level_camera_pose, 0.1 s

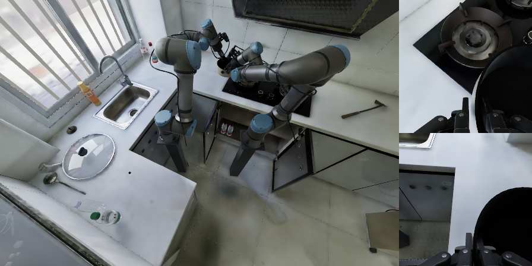R 161 754 1009, -58 74 33, 41 -8 91, 7. L 182 750 1155, 50 86 6, 26 -8 -96, 20. Camera 977, -2 85 52, 100 3 0
R540689502442574533541492591007 L546688539550586506526492404020

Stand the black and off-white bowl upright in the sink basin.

R540689502442574533541492591000 L545688539550586506526492404000
